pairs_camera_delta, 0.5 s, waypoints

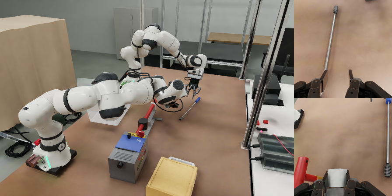R 149 53 1530, -6 32 95, 90 43 -8, 38. L 362 -13 1755, -28 96 -1, -88 -26 40, 44. Camera 890, 0 -88 -47

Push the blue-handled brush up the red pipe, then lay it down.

R: position x=-1 y=-1 z=+0 rotation rx=+0.2 ry=-0.1 rz=+0.0 grip=-38 | L: position x=+81 y=-19 z=+32 rotation rx=+10.9 ry=+8.9 rz=-5.6 grip=-1
